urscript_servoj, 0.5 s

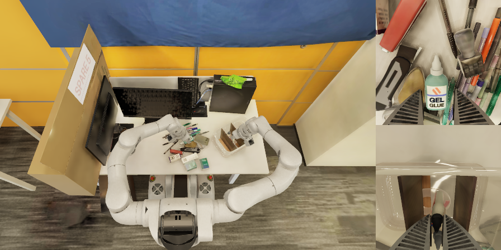R joints 17 -71 -120 -96 -99 52 -9, 543 -372 99, 28 12 -95, -49 87 -3, 19. L joints 2 15 107 -71 99 -50 5, 571 -56 30, 20 -27 -94, 88 46 6, 54. Camera -130 -25 1473, 49 -2 -87, -3 -100 1
servoj([0.2958, -1.2375, -2.0964, -1.6741, -1.7200, 0.9052, -0.1498]) # right
rq_move(214) # right
servoj([0.0396, 0.2606, 1.8642, -1.2432, 1.7333, -0.8737, 0.0790]) # left
rq_move(140) # left

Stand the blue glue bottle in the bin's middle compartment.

servoj([0.2934, -1.2320, -2.0965, -1.6748, -1.7093, 0.9066, -0.1370]) # right
rq_move(185) # right
servoj([0.0432, 0.2641, 1.8630, -1.2490, 1.7304, -0.8733, 0.0730]) # left
rq_move(151) # left
